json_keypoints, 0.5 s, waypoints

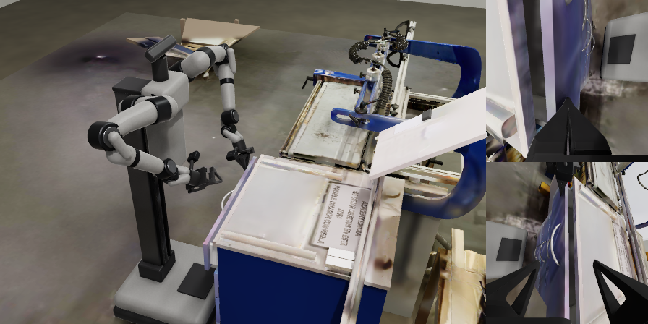R 219 -94 47, 41 66 -62, 82 2 57, 90. L 259 195 -66, 40 -27 -88, -91 -3 -41, 0. Camera 862 -1441 1166, -29 77 -56, 94 35 0
{"right": {"points": [169.9, -173.5, 121.6, 174.2, -95.1, 15.4, 264.7, -92.6, 77.9]}, "left": {"points": [210.3, 227.0, 38.6, 249.5, 194.6, -70.5, 267.8, 195.1, -62.3]}}

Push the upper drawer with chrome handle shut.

{"right": {"points": [170.0, -173.6, 121.4, 174.4, -95.0, 15.5, 264.6, -92.6, 78.0]}, "left": {"points": [230.4, 225.7, 41.7, 270.9, 192.6, -66.7, 289.1, 192.9, -58.2]}}
